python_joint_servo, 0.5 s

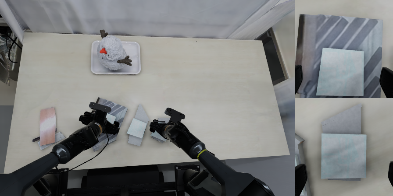R joints 34 87 -37 -8 42 63, 208 -186 85, 11 -4 -99, -39 -92 -1, 98. L joints -48 93 -43 24 26 -48, 257 90 100, 38 -13 -92, -32 -95 0, 97. Camera 154 -1 871, 25 -13 -96, -1 -99 13
right.servo_j([0.601, 1.513, -0.653, -0.135, 0.725, 1.093])
right.gripper.move(0.098)
left.servo_j([-0.838, 1.623, -0.753, 0.414, 0.445, -0.831])
left.gripper.move(0.097)

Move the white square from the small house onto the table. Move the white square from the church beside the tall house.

right.servo_j([0.602, 1.580, -0.628, -0.152, 0.639, 1.109])
right.gripper.move(0.099)
left.servo_j([-0.838, 1.667, -0.725, 0.500, 0.376, -0.921])
left.gripper.move(0.099)
